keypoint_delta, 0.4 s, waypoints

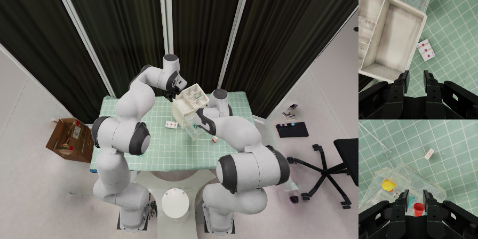R 204 1047 622, 1 99 14, -41 13 -90, 25. L -39 979 746, 0 100 -1, -59 -1 -81, 25. Camera 1265, 0 86 51, 100 0 0

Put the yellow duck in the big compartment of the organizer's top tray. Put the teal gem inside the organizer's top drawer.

R490498515508499509537500480 L455529440501501479499500527
